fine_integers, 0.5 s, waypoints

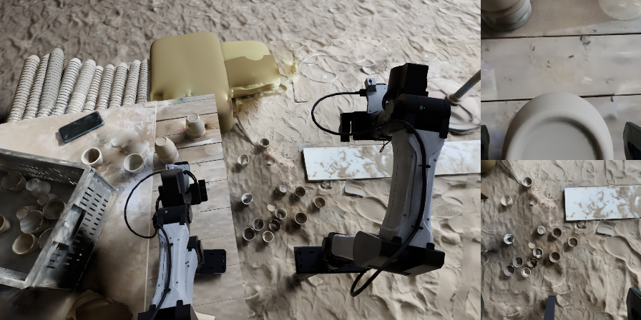R 274 -253 307, 47 0 -88, 0 -100 0, 98. L 223 239 70, 64 8 -76, 13 -99 0, 93. Camera -115 50 892, 47 1 -88, -1 -100 -2
27381,-25269,30676,30451,35,7625,9819,22277,23918,6981,-29014,-1869,-10718,9328

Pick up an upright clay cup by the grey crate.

27372,-25258,30680,30456,31,7625,9820,25110,28527,15411,-28027,-4081,-10795,9426
